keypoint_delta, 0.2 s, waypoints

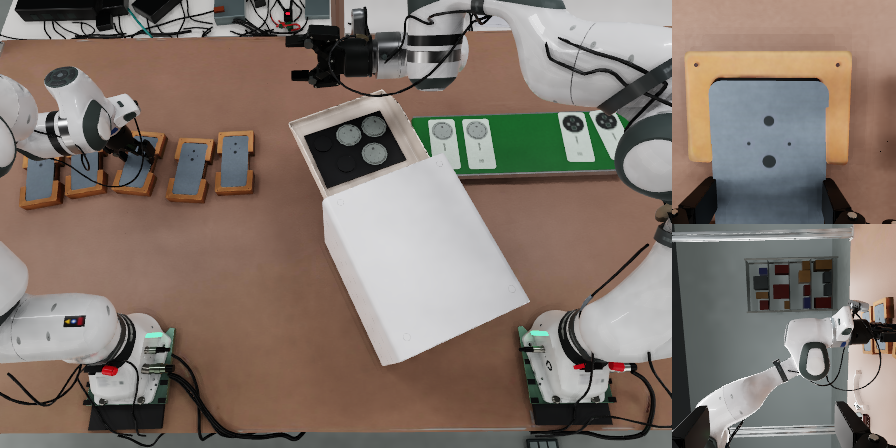R -110 647 599, -100 0 -2, 0 100 0, 89. L -594 1020 584, 0 100 0, 99 0 -11, 74. Camera 1047, -2 94 35, 100 2 0

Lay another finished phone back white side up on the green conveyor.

R500500500500496500500505500 L499491502492499501510499498
